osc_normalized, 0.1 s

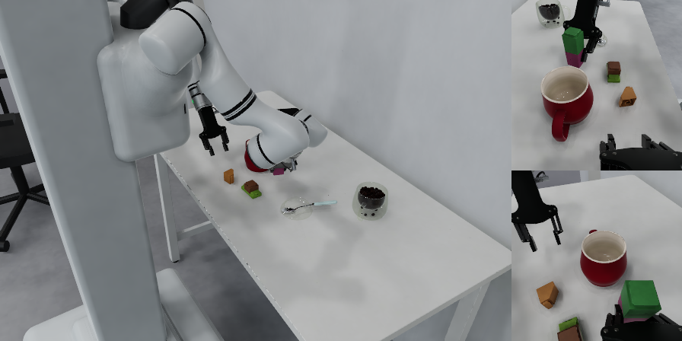R 358 -35 57, 23 60 -77, 93 -36 -1, 31. L 262 162 56, 1 -58 -82, -100 -1 0, 45. Camera -294 -915 780, 45 70 -56, 84 -55 0

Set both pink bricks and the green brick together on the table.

[0.066, -0.004, -0.020, -0.009, 0.009, -0.084, 0.42, 0.000, 0.000, 0.000, 0.000, 0.000, 0.000, -0.49]
